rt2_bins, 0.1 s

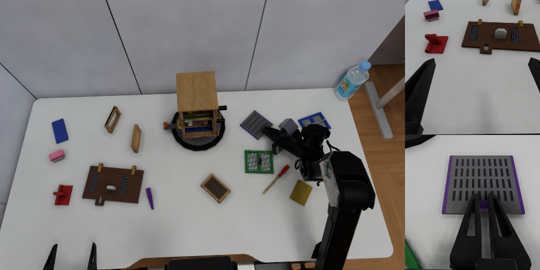R 481 -250 18, 69 64 -33, 68 -73 1, 12. L 120 329 101, 99 2 -15, 1 -100 -4, 97. Camera 72 -12 879, 42 -1 -91, -5 -100 -1

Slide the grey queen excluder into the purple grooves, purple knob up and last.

0 127 127 131 129 129 128 255 128 128 128 128 128 128 0
